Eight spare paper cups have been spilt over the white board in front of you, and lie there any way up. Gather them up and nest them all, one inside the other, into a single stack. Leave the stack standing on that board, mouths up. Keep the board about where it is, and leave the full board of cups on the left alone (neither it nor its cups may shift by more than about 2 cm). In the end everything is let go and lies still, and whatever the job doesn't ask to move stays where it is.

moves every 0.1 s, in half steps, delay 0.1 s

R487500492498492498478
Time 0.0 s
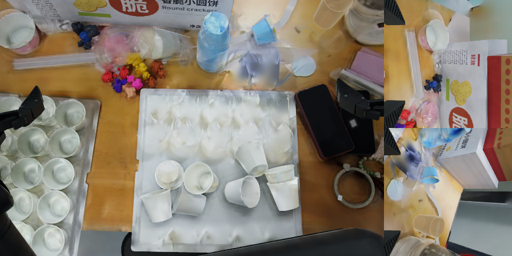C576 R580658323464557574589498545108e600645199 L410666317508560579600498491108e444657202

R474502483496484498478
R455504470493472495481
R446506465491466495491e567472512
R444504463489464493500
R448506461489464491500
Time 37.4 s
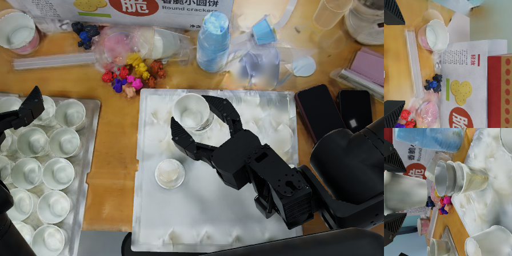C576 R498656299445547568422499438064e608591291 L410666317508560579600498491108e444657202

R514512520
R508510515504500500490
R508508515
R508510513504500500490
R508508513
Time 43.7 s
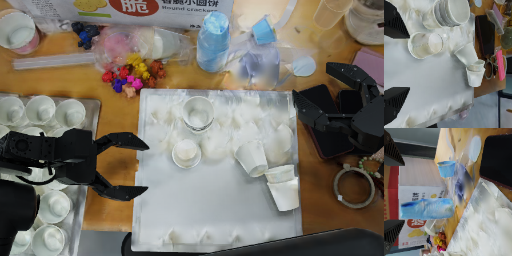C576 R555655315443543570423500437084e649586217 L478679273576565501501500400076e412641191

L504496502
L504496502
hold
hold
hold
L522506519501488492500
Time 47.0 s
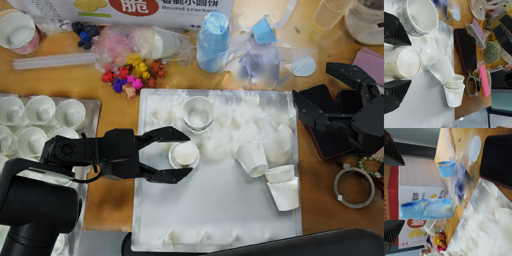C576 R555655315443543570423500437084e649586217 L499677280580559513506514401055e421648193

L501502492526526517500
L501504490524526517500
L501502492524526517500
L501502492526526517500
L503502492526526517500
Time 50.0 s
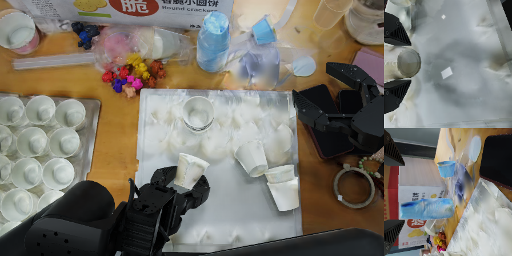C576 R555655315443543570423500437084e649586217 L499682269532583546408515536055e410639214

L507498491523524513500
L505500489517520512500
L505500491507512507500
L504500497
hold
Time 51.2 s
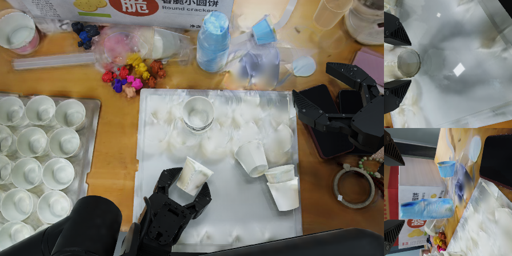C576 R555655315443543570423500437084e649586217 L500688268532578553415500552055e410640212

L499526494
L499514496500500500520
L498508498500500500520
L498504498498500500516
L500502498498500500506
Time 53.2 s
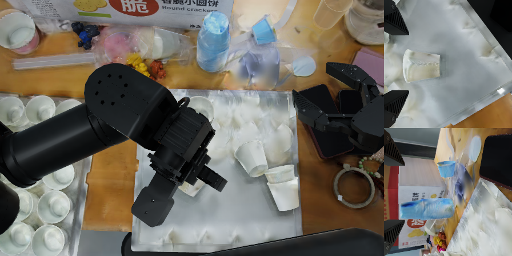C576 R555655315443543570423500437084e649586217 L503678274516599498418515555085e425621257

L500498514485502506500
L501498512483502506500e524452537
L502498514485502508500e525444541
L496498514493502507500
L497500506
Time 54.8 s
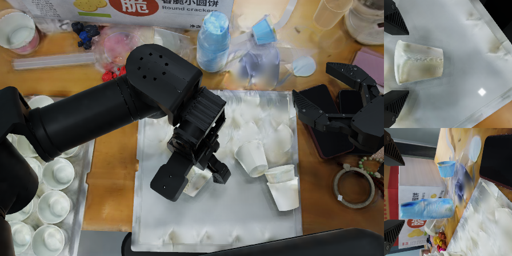C576 R555655315443543570423500437084e649586217 L505693275511598486418517554083e433619264

L502502496500500500479
L500502500500500500492
L500502500500500500494
L500502500500500500494
L500478500502500498494
L500454500504500497504
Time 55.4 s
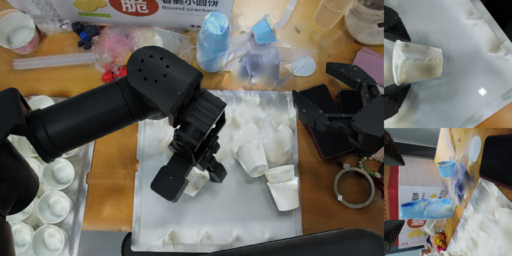C576 R555655315443543570423500437084e649586217 L505693274511598486418517554066e431618263

L501422506517500490500
L503406510526500485500
L504414517531502480500
L503430527535502480500
L501440528535500478500
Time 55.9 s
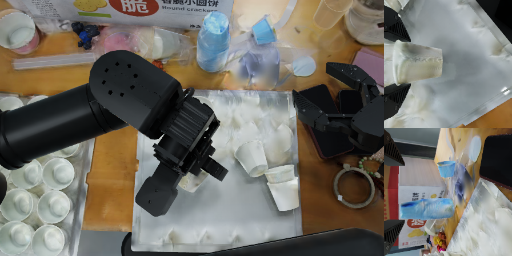C576 R555655315443543570423500437084e649586217 L505675278523597508420515558066e421615259

L505444529533500478500
L502448531533500478500
L502448531533500478500
L500448530531500480500
L500446530533502480500
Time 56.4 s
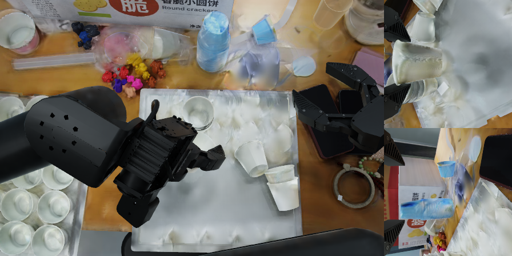C576 R555655315443543570423500437084e649586217 L506662287541584535422512562066e410615249

L500446530533500480500
L501448528533500480500
L501450528533500478500
L499452526533500480500
L499472526531500480500
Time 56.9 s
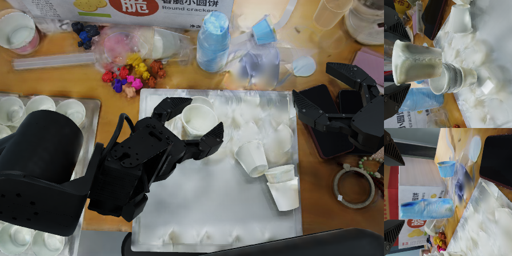C576 R555655315443543570423500437084e649586217 L506649296554561558424506565066e401618236

L501490526531502480500
L498510518524500483500
L501516508518500486500
L501518504513500490500
L501516504511500491500
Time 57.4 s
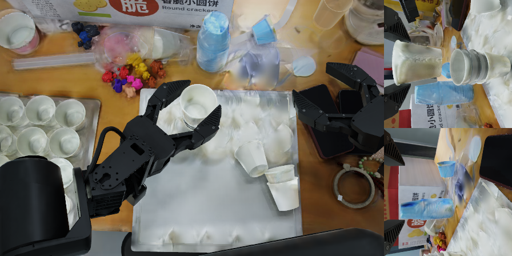C576 R555655315443543570423500437084e649586217 L507648303562537569425501566066e396621221

L499516506509500493500
L497516506509500493500
L499514508509500493500
L499514506507500493500
L498510504
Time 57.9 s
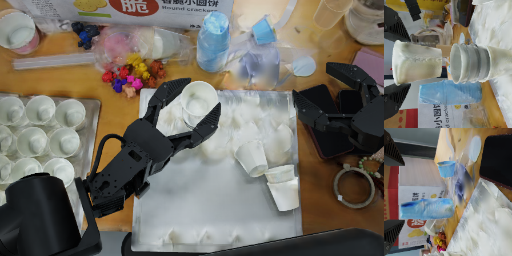C576 R555655315443543570423500437084e649586217 L507650305564526572425500566066e396622215

L498508500
hold
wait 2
L500524498
L500546498
L501564494
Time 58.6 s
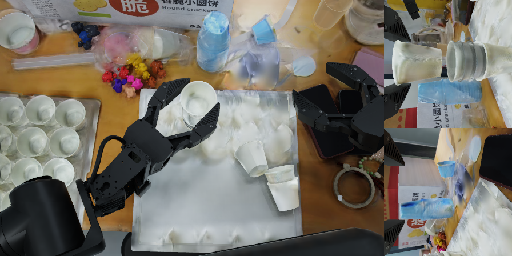C576 R555655315443543570423500437084e649586217 L507655305564525573425499566066e396624213

L500564496
L500552498
L500536498
L500516500500500500514
L502508498500500500514
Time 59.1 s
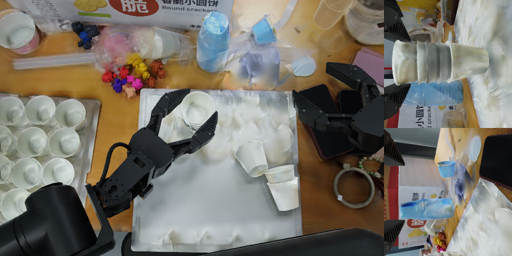C576 R555655315443543570423500437084e649586217 L506665305564526572425500566068e398626211

L502502500500500500512
L502502500500500500505
R495506495492502499500 L489480489500500500506
R491510491482502496500 L479458475500500500505
R483510488477500493500 L457452475
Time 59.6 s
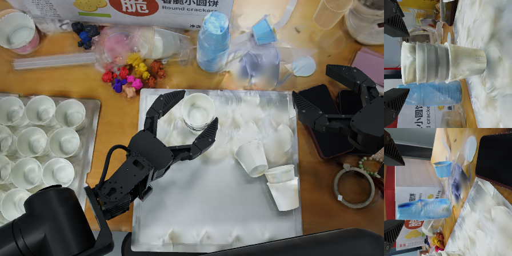C576 R555657314445549567422497438084e649586219 L504662302564526572425500566082e396623209

R481508490475502493500 L444458479
R483504492479500493500 L447470485
R483502494481500494500 L445482489
R487506492479502493500 L434492492
R485508492479500493500 L422498496
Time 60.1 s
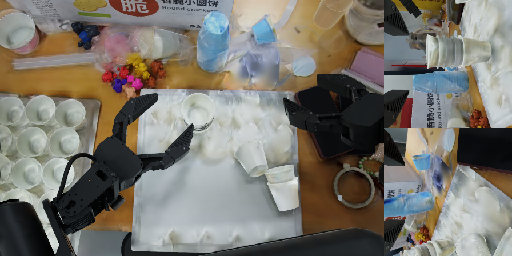C576 R551660310450566555420488442084e649585229 L490656299564525572425500567084e388607203

R490504499488500497500 L450500498
R490504499488500497500 L450500498
R489510491481502494500 L440496495
R485510492477500493500 L420502496
R490504499486500496500 L450502498
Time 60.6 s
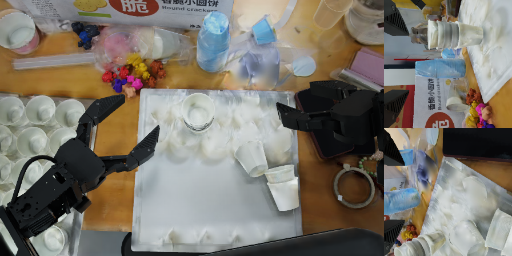C576 R549663307453577543418481446084e647584241 L475654298564525572425500567084e384593197

R490508497483502494500 L450504498
R486516486471502490500 L440498495
R485508494481500494500 L446504497
R487508494479502493500 L478504499
R484516484467504492500
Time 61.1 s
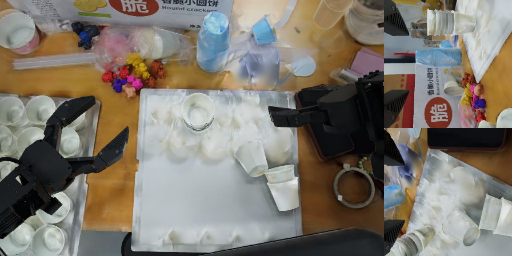C576 R546666304459587528416475452084e642582255 L465655297564526572425500566084e384585194

R479518487465502490500
R481520488465502490500
R482522484463502489500e453510571
R484524484463502489500e450518566
R478524481463504489500
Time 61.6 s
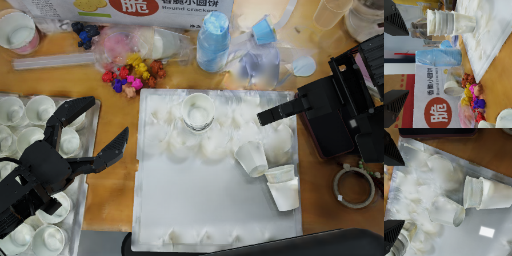C576 R542670300467594501412469463084e633581271 L465655297564526572425500566084e384585194

R480524481463504489500
R482524480461502489500
R486524482463502489500
R491516491479502491500
R493516491483502494500
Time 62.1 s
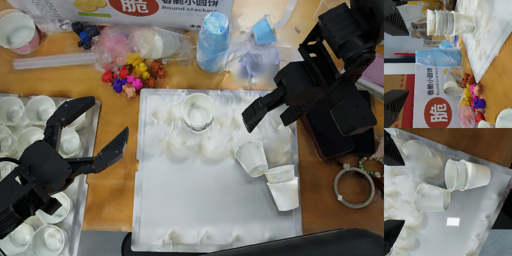C576 R538675295475592471409467476084e618584285 L465655297564526572425500566084e384585194

R490512487479502493500
R491514489479502493500
R493512491485500494500
R495514491487500494500
R493512489484502496500e472522513
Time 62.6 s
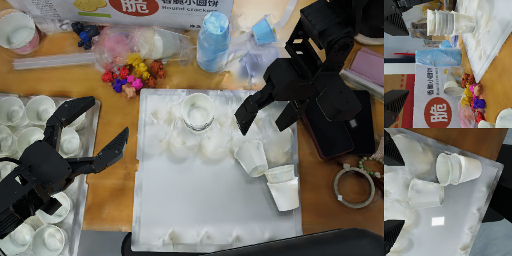C576 R535677292478588457407468483084e610587290 L465655297564526572425500566084e384585194

R495512489482502496500e470524512
R495508493488500497500
R496506498
hold
hold
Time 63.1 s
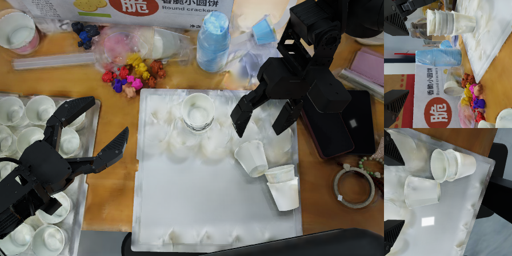C576 R534679291479584450406469486084e605591292 L465655297564526572425500566084e384585194

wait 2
R496524483496498500500
R492548471494496499500
R489558462
R486554464
R489538474
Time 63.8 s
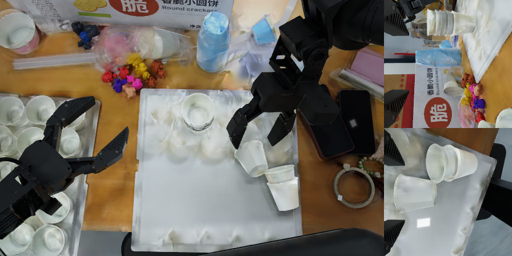C576 R533689285481583448406469485084e603595292 L465655297564526572425500566084e384585194

R492524483
R495510495500500500476
R496504498500500500476
R498502502502500500480
R498502500502500500492
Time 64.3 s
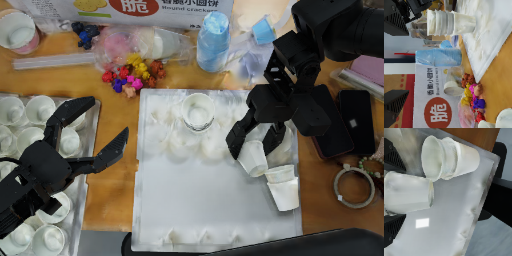C576 R532692282481583448406469485065e602598292 L465655297564526572425500566084e384585194

R498502502500500500495
R500502502500500500495
R500476502502500500495
R500452502502500500505
R495432507508502501500
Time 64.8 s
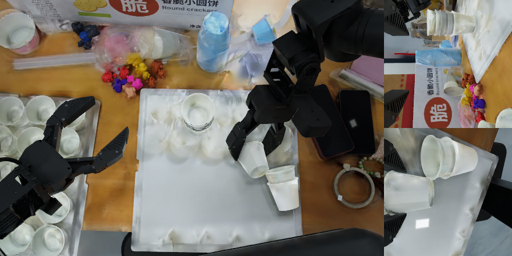C576 R532690282481583448406469484065e604596291 L465655297564526572425500566084e384585194

R493430509516502504500e553464480
R489442511527502507500e564470470
R482456514537502511500
R480462512541502511500
R480462514539502511500
